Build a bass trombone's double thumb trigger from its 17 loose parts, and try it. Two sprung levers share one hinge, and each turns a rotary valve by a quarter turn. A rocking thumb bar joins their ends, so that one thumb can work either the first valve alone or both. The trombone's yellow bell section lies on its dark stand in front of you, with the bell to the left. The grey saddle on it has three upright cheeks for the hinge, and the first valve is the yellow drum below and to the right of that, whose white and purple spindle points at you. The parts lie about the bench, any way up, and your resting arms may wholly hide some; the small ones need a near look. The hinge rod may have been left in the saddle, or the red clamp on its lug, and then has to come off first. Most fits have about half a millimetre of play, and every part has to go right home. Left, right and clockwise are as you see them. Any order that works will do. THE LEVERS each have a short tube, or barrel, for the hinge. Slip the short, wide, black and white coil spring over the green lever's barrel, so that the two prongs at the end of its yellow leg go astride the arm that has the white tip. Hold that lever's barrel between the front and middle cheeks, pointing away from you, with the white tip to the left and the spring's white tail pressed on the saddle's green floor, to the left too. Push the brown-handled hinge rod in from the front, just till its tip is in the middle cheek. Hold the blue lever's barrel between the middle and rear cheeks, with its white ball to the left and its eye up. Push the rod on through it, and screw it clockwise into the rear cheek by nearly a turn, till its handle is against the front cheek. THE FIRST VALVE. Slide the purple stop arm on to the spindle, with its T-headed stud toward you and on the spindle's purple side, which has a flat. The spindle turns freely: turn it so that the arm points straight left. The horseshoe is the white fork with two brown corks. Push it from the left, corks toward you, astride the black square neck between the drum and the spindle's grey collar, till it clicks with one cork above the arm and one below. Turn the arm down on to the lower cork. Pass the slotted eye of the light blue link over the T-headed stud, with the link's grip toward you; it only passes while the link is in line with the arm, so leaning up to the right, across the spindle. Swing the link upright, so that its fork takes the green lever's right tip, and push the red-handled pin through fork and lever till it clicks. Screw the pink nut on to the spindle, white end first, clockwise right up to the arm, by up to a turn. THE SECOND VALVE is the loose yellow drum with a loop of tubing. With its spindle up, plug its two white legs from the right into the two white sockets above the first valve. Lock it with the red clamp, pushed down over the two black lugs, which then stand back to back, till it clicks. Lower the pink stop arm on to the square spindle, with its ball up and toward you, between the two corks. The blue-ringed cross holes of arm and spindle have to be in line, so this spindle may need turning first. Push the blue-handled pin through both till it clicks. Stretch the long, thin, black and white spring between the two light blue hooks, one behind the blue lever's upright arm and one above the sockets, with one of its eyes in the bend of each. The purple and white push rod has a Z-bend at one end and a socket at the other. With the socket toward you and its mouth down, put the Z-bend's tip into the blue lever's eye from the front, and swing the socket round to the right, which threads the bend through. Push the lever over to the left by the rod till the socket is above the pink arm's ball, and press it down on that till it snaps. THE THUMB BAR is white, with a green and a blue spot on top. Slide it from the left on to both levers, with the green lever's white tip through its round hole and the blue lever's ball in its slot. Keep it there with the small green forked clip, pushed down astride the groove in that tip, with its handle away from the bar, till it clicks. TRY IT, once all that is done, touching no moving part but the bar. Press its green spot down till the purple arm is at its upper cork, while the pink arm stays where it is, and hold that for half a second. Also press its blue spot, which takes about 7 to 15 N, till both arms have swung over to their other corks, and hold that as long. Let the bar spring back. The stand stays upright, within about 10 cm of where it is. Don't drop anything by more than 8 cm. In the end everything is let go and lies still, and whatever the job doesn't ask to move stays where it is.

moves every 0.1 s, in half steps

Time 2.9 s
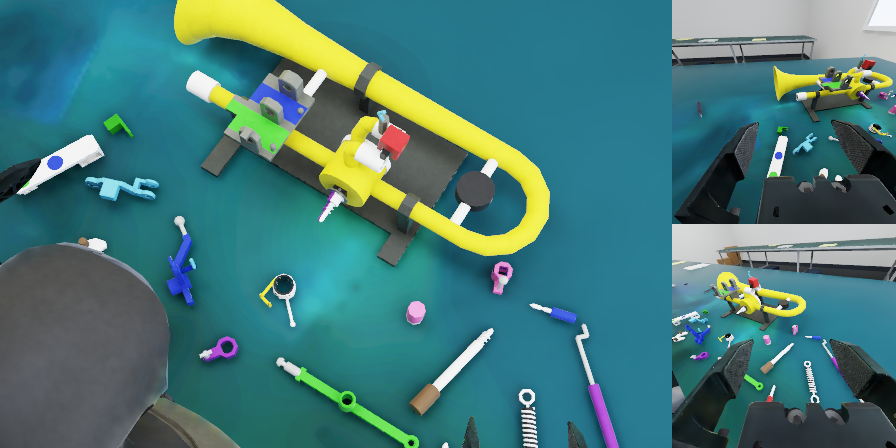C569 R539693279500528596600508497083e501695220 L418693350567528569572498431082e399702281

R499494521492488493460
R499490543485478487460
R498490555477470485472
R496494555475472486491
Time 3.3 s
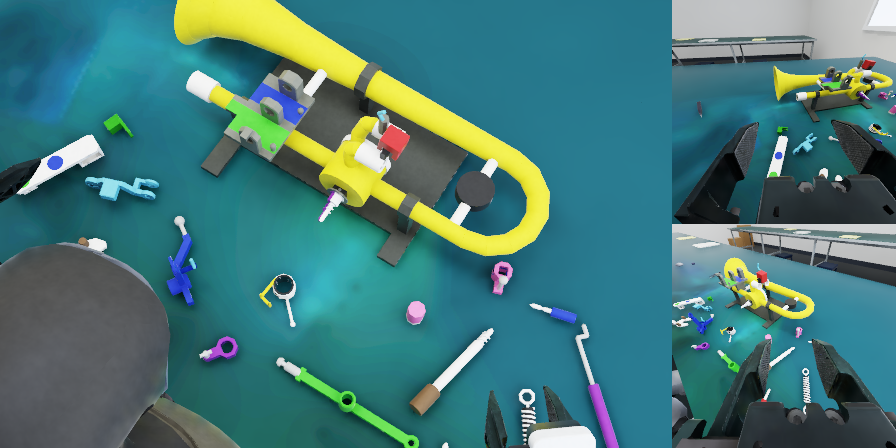C569 R539691286489537592599500512042e510692222 L418693350567528569572498431082e399702281

R492498555473472487500
R488500555474472488500
R479506555470472490500
R471510557470474493500
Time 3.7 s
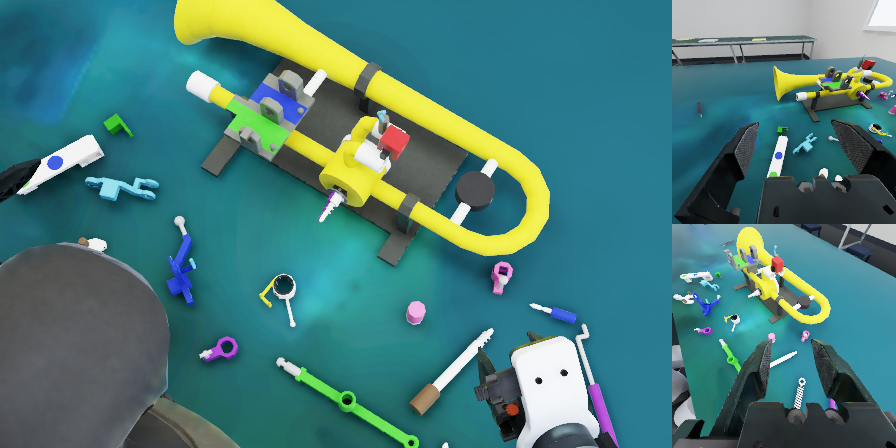C569 R536690297476553581595494532041e524685228 L418693350567528569572498431082e399702281

R458524550470476490500
R446536545473476491500
R455530527483482493500
R455538513488482490500
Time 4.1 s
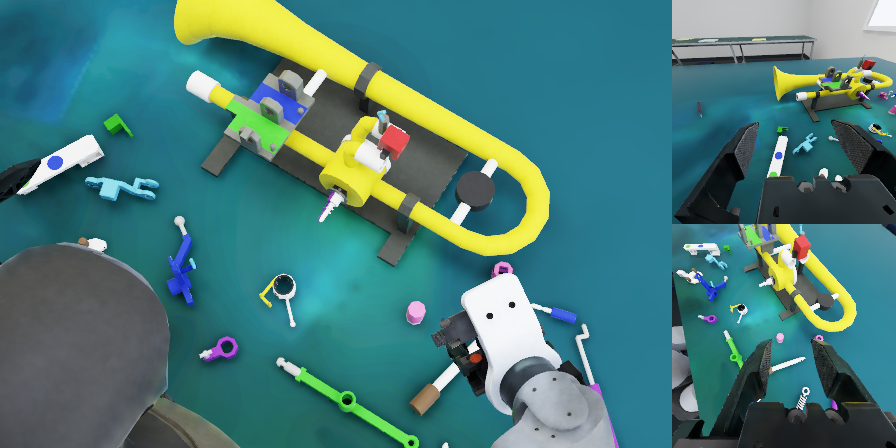C569 R528695304469566569589494545041e530680235 L418693350567528569572498431082e399702281

R452548506493482486500
R447550506496480482500
R456554493498478483500
R464560478502478486500
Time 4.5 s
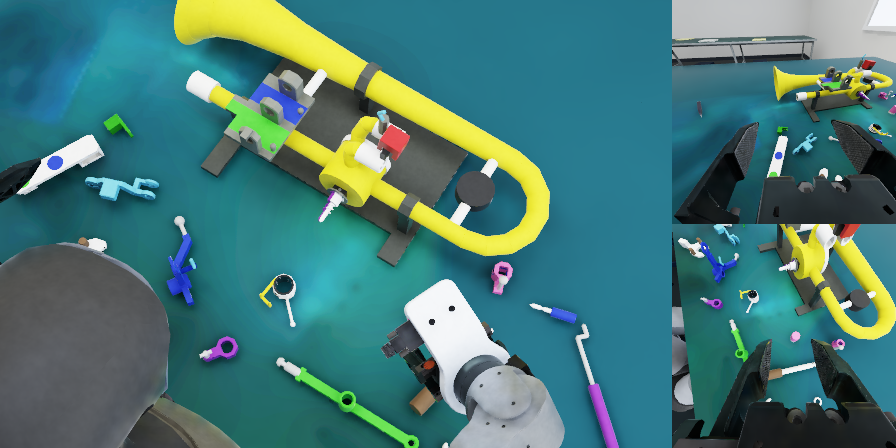C569 R518706303466571561582491557041e528682233 L418693350567528569572498431082e399702281

R469560473504478487500
R478552469506474490500
R486550462504470496500
R492546462502472499500
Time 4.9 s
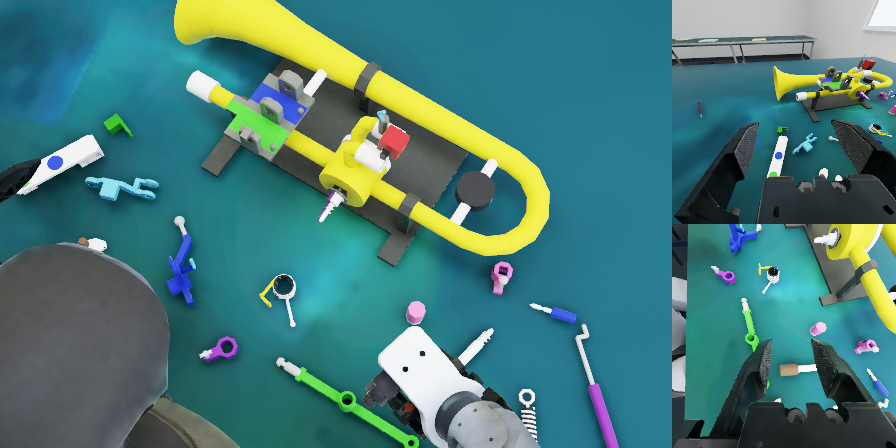C569 R514717295459572556573489568041e523683226 L418693350567528569572498431082e399702281

R495542460499472503500e491494482
R500536460496474506500
R503532461496478509500
R504522473496484506500
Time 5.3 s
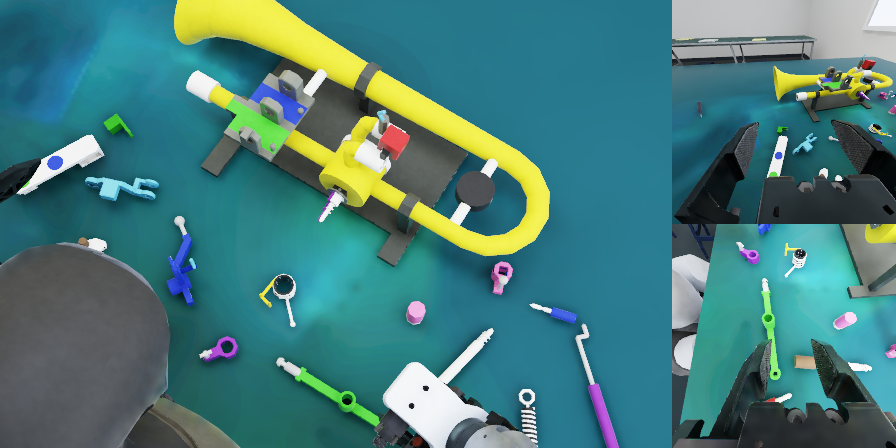C569 R513723288448571548563494578041e521683223 L418693350567528569572498431082e399702281

R502520477498486505500
R501516479497488504500
R503514483499490503500
R503510487499492503500
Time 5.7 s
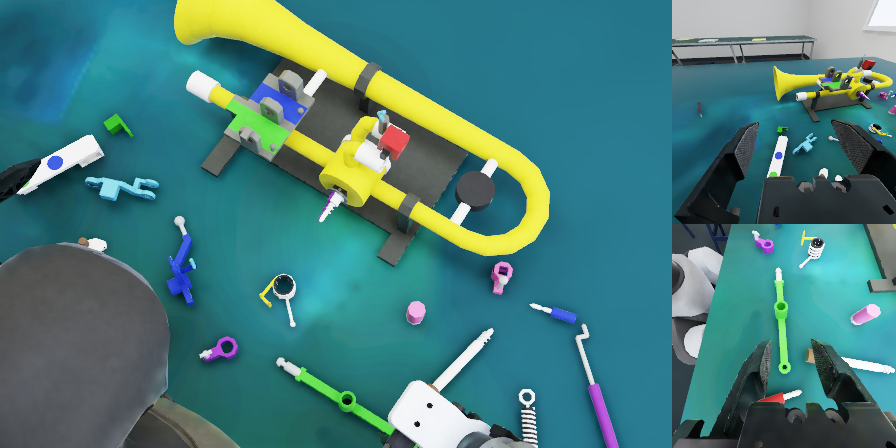C569 R513727284443570542557497582041e521683223 L418693350567528569572498431082e399702281

R503508492499494503500
R501506493499494503500
R501506493501494502500
R503506492501494502500
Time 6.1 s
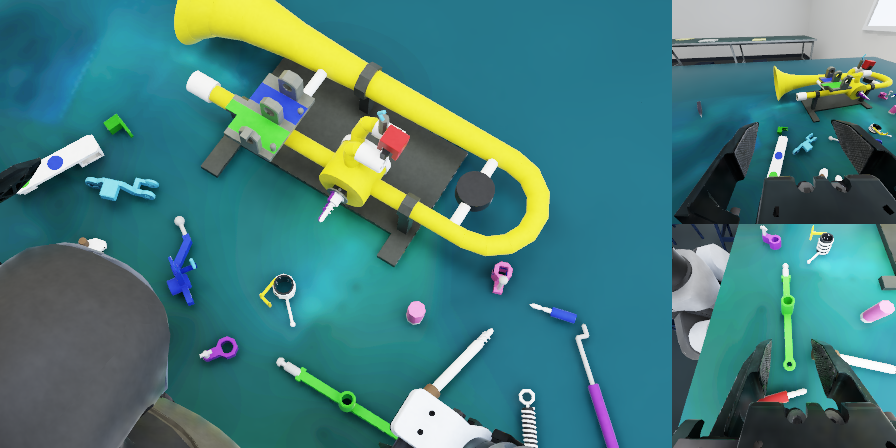C569 R513728282440570539554499584041e521684224 L418693350567528569572498431082e399702281

R503506492
R503502496e508490503
Re508490503
hold
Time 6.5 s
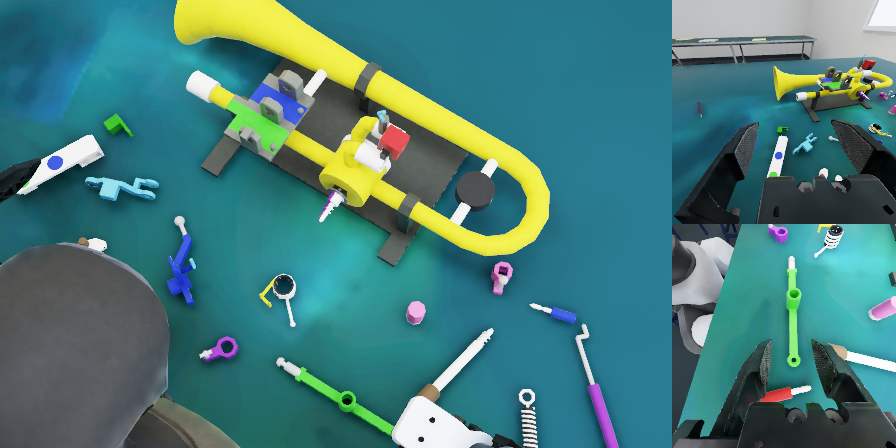C569 R513730280440570537552500585041e522683224 L418693350567528569572498431082e399702281

R499496507
R500496504
R501496506
R501494506
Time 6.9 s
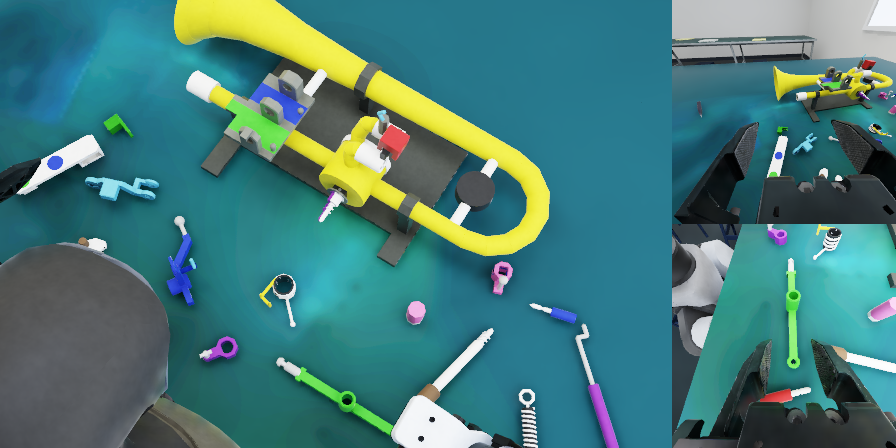C569 R513729281439570538552500585041e522683224 L418693350567528569572498431082e399702281

R502496504
hold
hold
hold
hold
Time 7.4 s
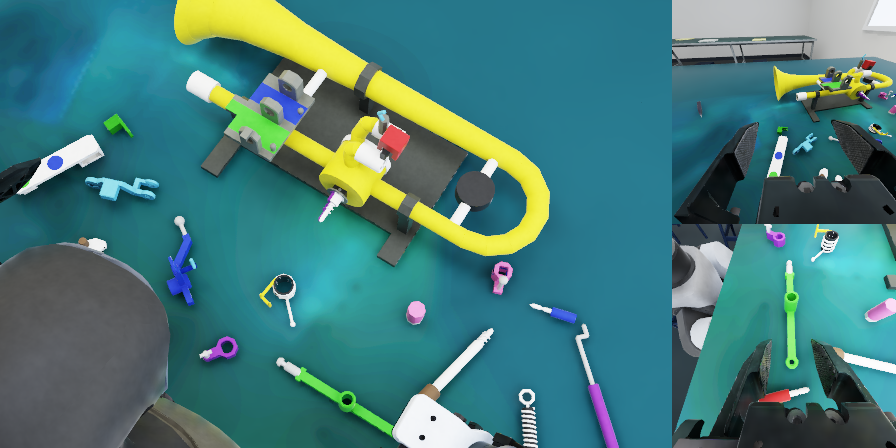C569 R513729281439569539553499585041e522683224 L418693350567528569572497431082e399702281

R491512509500500500484
R479524517500500500484
R475532517499500498491
R475534513
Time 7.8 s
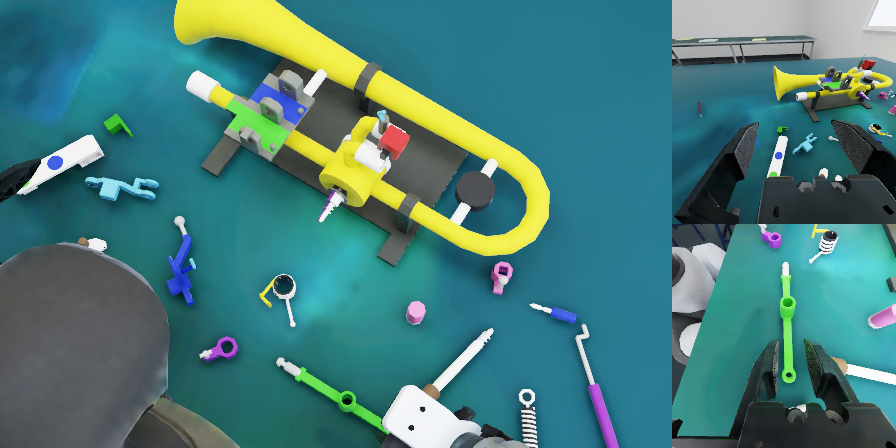C569 R511732284439569540554499584026e521685226 L418693350567528569572497431082e399702281

R479530511
R479526508
R487518502
R495512498
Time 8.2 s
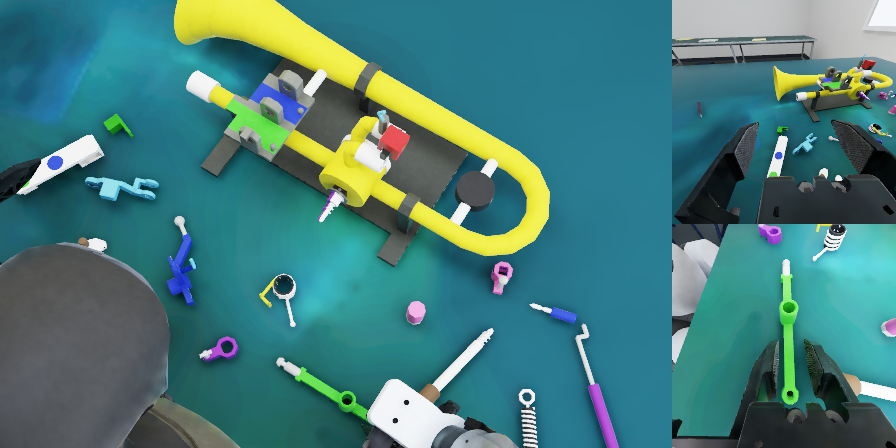C569 R508735286439569540554499584026e520688227 L418693350567528569572497431082e399702281

R498506496497498499475
R499506498499498498475
R497504499499498498489
R496506497499498498491
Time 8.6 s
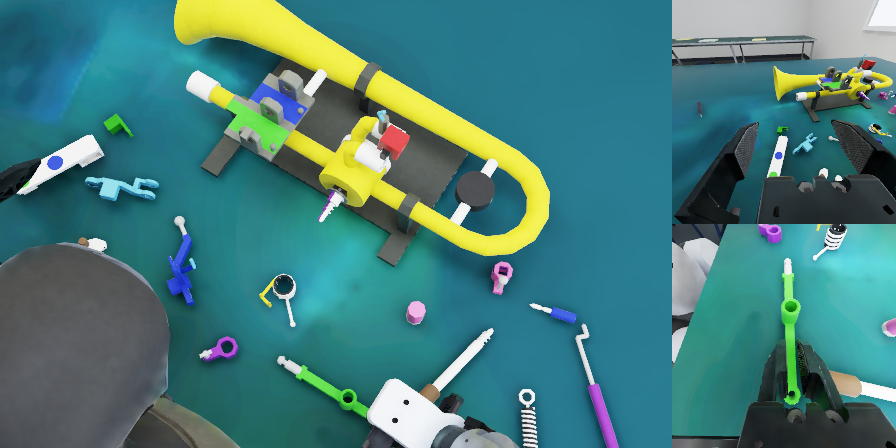C569 R508735286439569540553498585010e521688227 L418693350567528569572497431082e399702281

R498504496497498499491
R499504498497500499491
R498482496
R498460496
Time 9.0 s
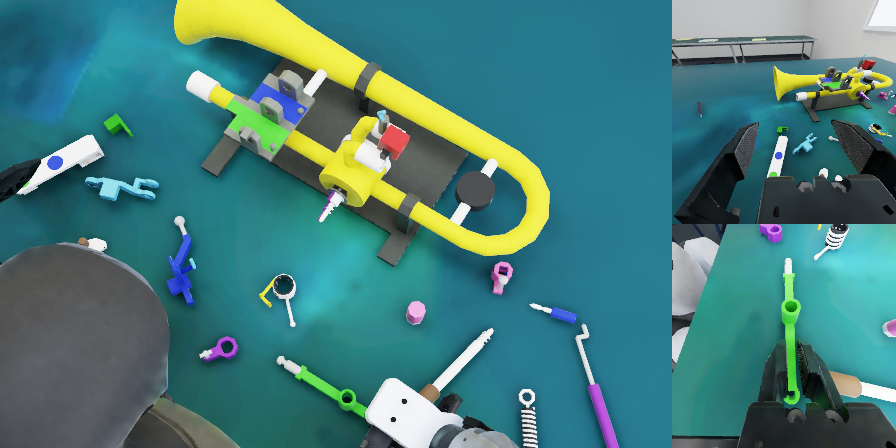C569 R508735286440570539553499585009e521688227 L418693350567528569572497431082e399702281

R500440500
R497428508
R496450506
R496472504
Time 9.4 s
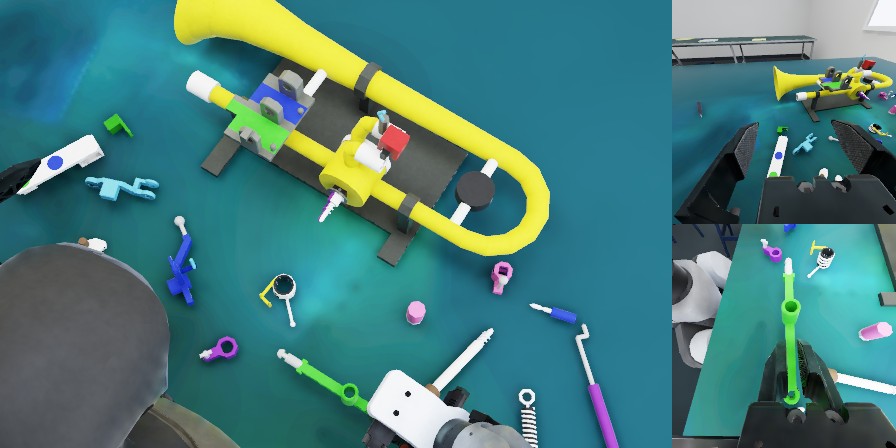C569 R508726286441571539554499584009e522683225 L418693350567528569572497431082e399702281

R497488504
R498494501
R498494501
R498494501
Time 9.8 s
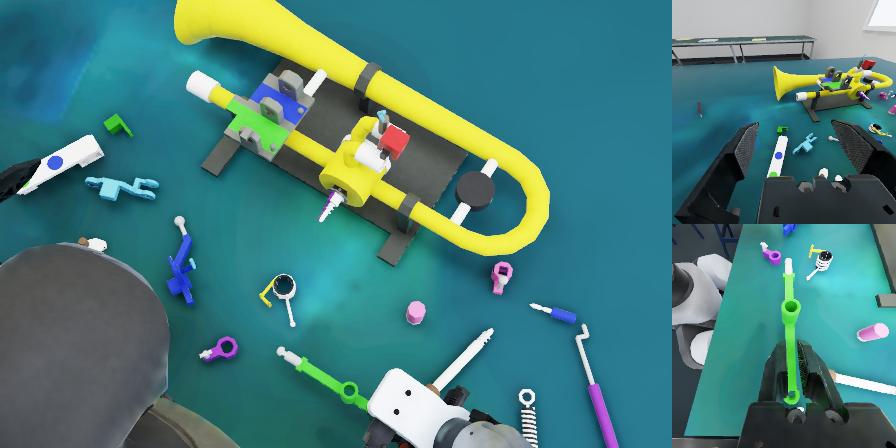C569 R508725286441570539554499584009e522683225 L418693350567528569572497431082e399702281

R498496501
hold
hold
hold
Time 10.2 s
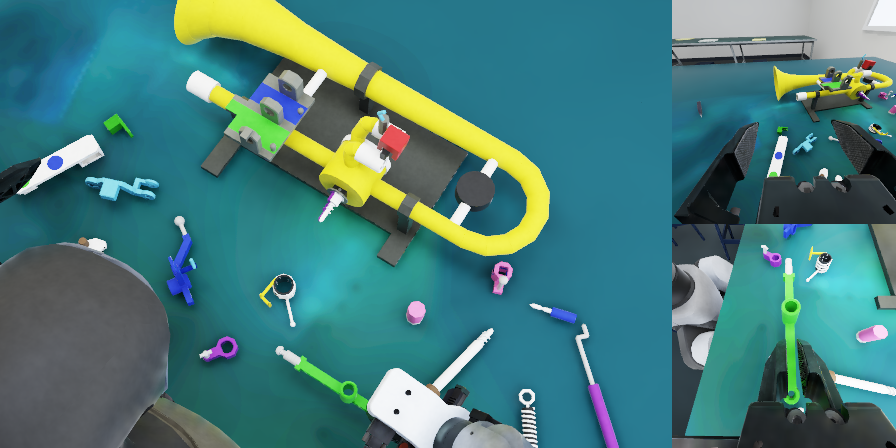C569 R508725286440570539554499584009e522683225 L418693350567528569572497431082e399702281

L530496501508512507473
L560490504515524517473
L553490503514520515485
L557490503517520516500
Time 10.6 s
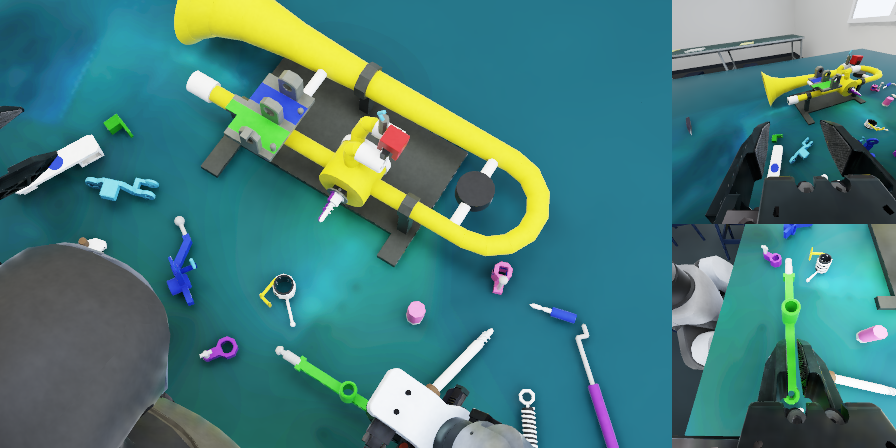C569 R508725286440570539554499584009e522683225 L426692350573528563564506423056e399702283

L566488503520524517500
L553490503516520514500
L555490502515522517500
L565490501519526520500
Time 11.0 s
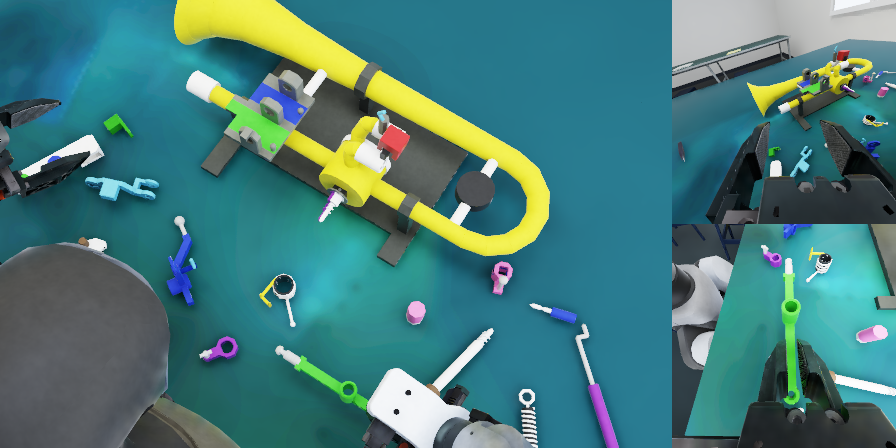C569 R508725286440570539554499584009e522683225 L436690350578529555552519417056e400702286

L581486497522534522500
L584488489521534523500
L583488483520536521500
L580488478519536520500
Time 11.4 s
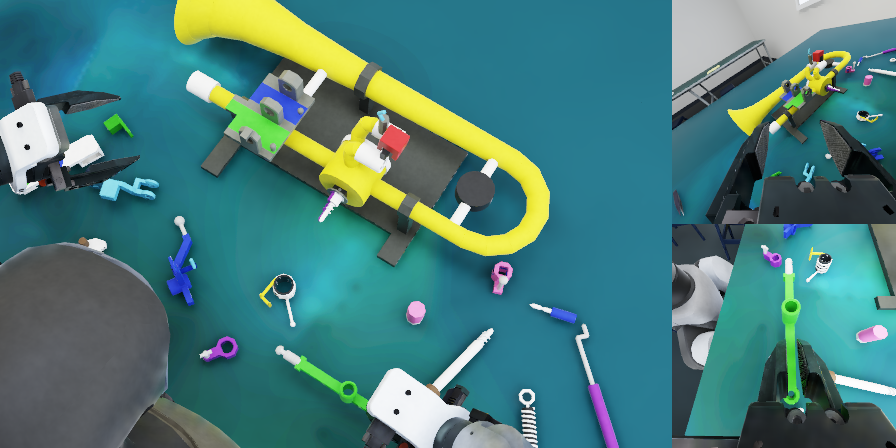C569 R508725286440570539554499584009e522683225 L451688348585534541529535411056e399699294

L578488472517538521500
L577488466515538521500
L575492462513538521500
L573494459512538519500
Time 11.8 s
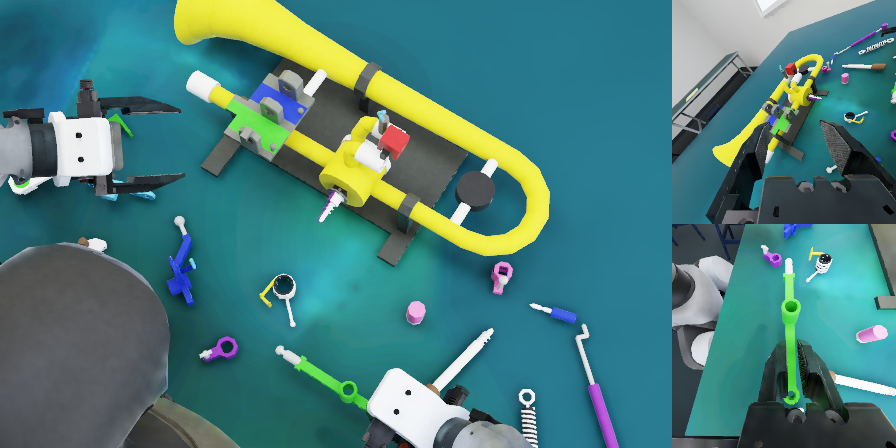C569 R508725286440570539554499584009e522683225 L465686341588541523502545411056e401695303

L571494458512538519500
L570494456512538519500
L566500453513538521500
L563504453514536520500
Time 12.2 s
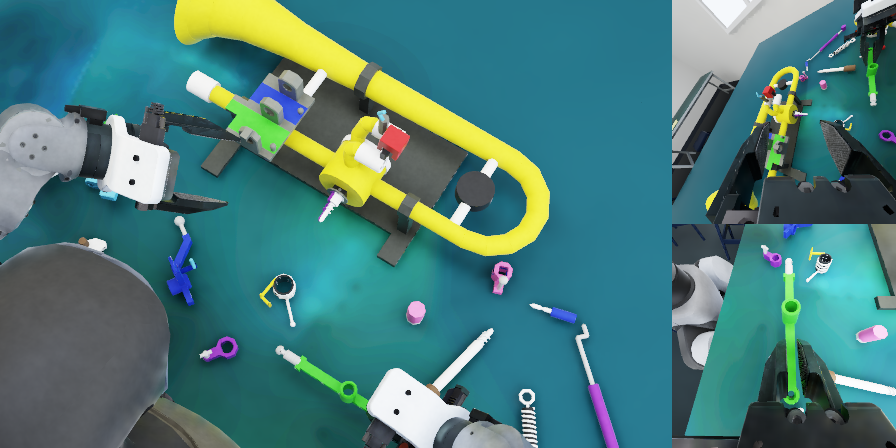C569 R508725286440570539554499584009e522683225 L477684332587549505475551418056e406690313

L558510451516536519500
L556512447516536519500
L554516442520536517500
L550518439521534516500
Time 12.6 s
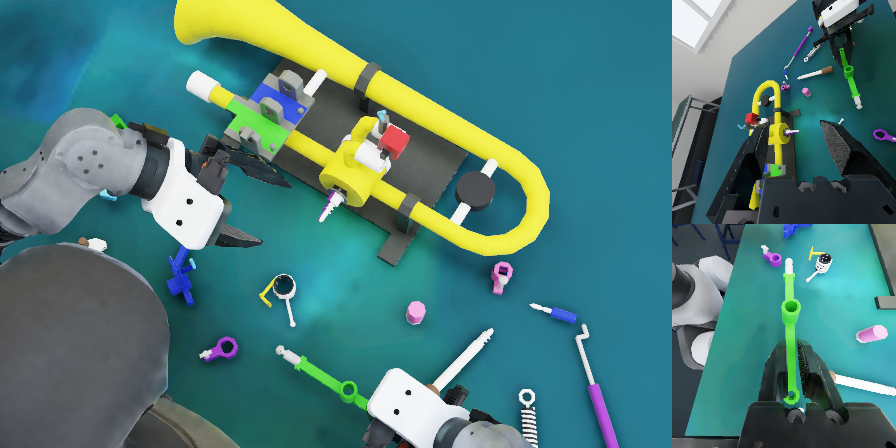C569 R508725286440570539554499584009e522683225 L487687322580559491452555432056e413686320

L531514460516522510500
L529514461515522508500
L535516453518526509500
L530508462519520506500
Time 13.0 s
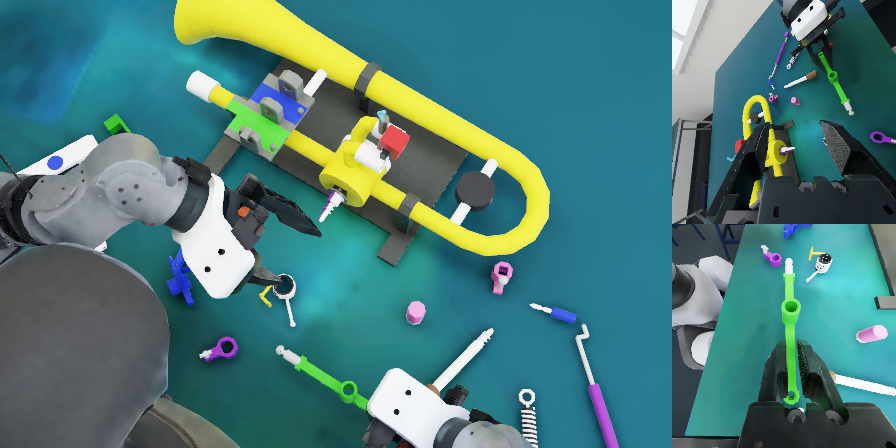C569 R508725286440570539554499584009e522683225 L492691313574566483438556445056e419684322

L525516465520520508500
L524524463523524511500
L522534460527530513500
L514544466530530516500
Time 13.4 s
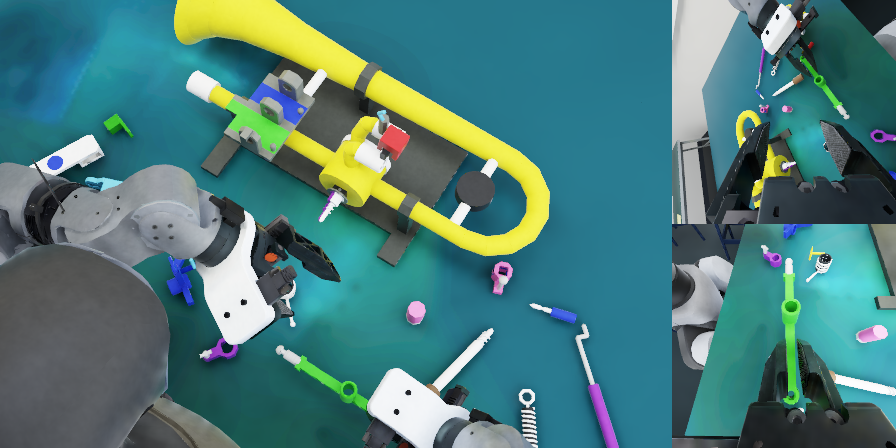C569 R508725286440570539554499584009e522683225 L495697305565574480425556463056e425682324

L504550473530530516500
L500554478531530518500
L497554486531530518500
L496552491533530517500
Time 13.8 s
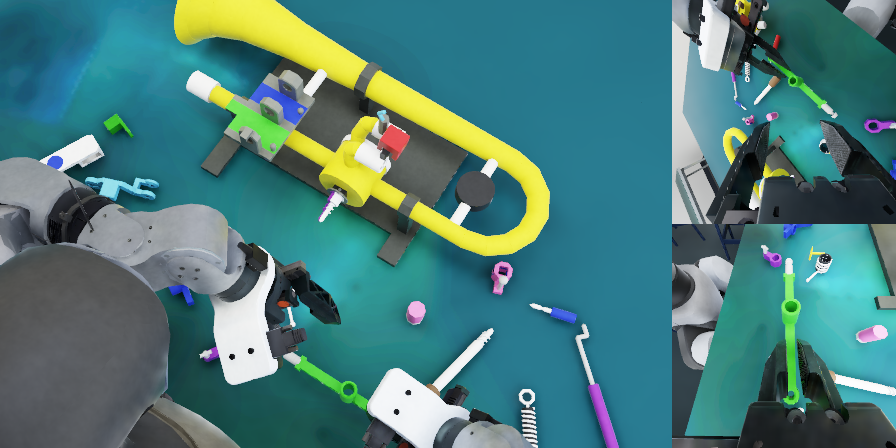C569 R508725286440570539554499584009e522683225 L493708300551584482414549487056e428681325

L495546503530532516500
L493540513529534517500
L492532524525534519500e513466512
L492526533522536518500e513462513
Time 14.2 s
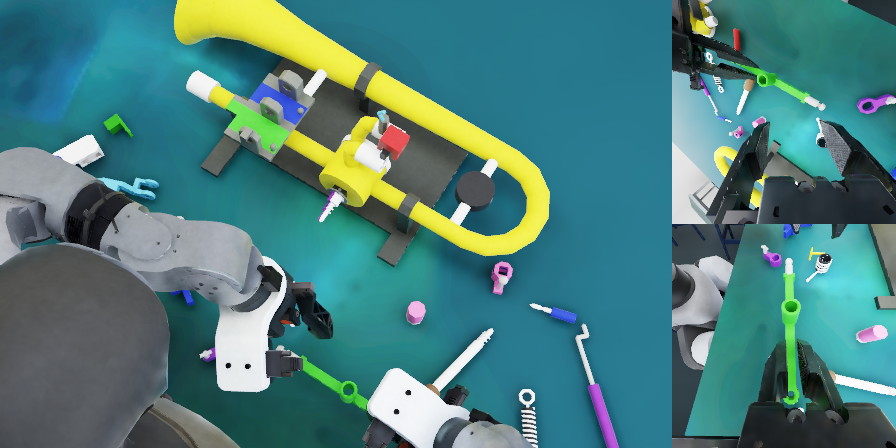C569 R508725286440570539554499584009e523683225 L490716302537592487408538513056e430678326

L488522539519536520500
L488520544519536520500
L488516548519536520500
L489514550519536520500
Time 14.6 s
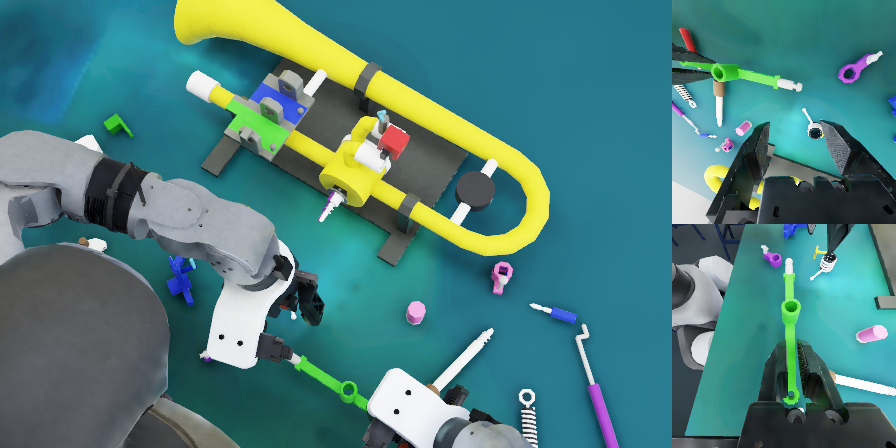C569 R508725286440570539554499584009e523683225 L487721309521597490409523536056e432673327

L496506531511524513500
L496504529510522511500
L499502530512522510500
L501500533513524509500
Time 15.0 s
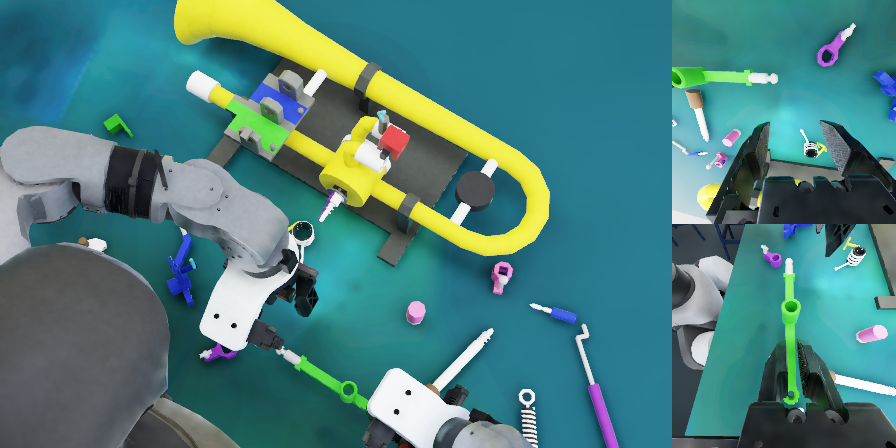C569 R508725286440570539554499584009e523683225 L484724314511599492414513549056e435671327

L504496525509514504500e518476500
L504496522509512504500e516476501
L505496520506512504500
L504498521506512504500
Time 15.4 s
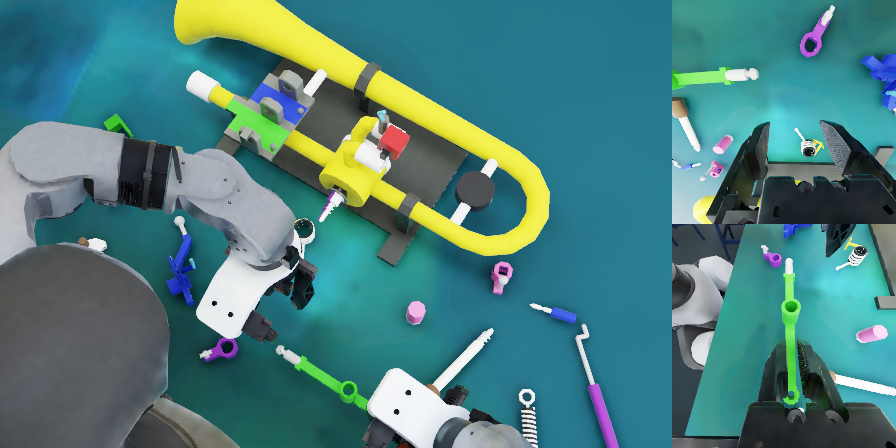C569 R508725286440570539554499584009e523683225 L482726317505600495418507557056e438668327

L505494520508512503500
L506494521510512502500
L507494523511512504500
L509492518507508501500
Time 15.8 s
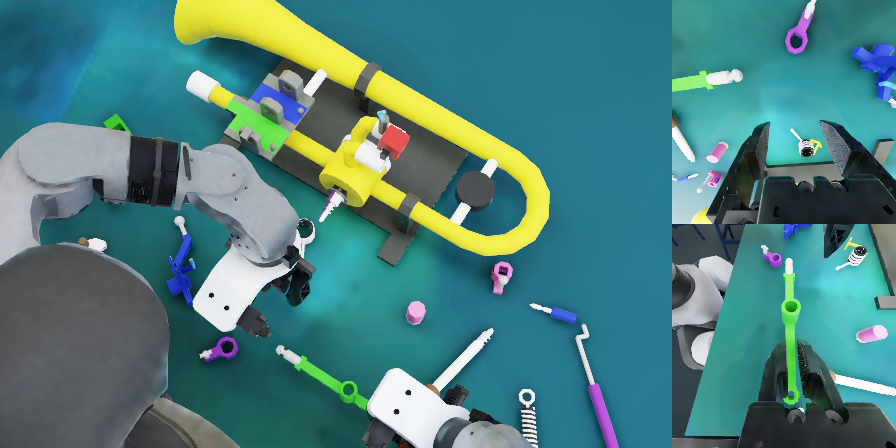C569 R508725286440570539554499584009e523683225 L481727319500600498422502562056e439668327

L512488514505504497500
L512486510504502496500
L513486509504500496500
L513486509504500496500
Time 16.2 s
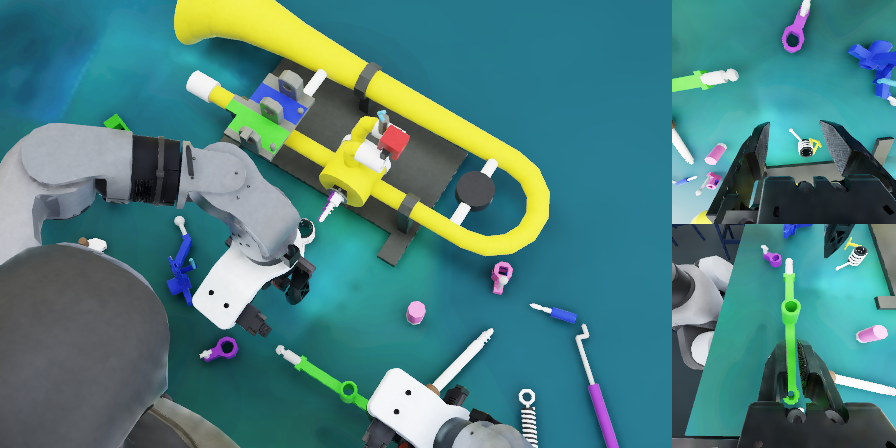C569 R508725286440570539554499584009e523683225 L481727319500600498422501563056e440668327

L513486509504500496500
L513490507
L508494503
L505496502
